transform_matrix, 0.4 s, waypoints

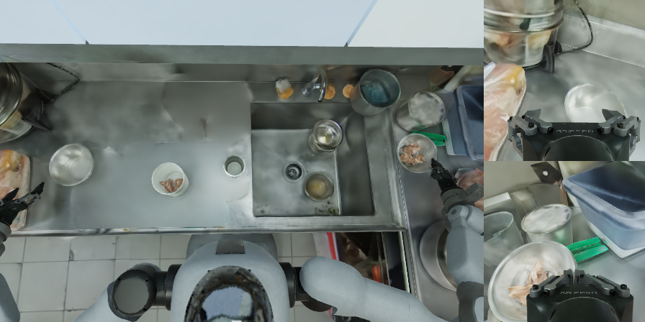R 377 -784 118, 78 -20 -59, -37 -91 -19, 5. L 287 697 154, 78 0 -62, 17 -96 21, 101. Camera 152 -5 1147, 21 -3 -98, -1 -100 3
right matrix: 0.499 -0.371 0.784 0.377 -0.367 -0.909 -0.197 -0.784 0.785 -0.190 -0.589 0.118; gripper: 0.005
left matrix: 0.602 0.166 0.781 0.287 0.267 -0.964 -0.002 0.697 0.752 0.210 -0.625 0.154; gripper: 0.101

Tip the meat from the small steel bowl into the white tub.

right matrix: 0.497 -0.181 0.849 0.390 -0.233 -0.970 -0.071 -0.695 0.836 -0.163 -0.524 0.177; gripper: 0.000
left matrix: 0.602 0.166 0.781 0.287 0.267 -0.964 -0.001 0.697 0.752 0.209 -0.625 0.154; gripper: 0.102
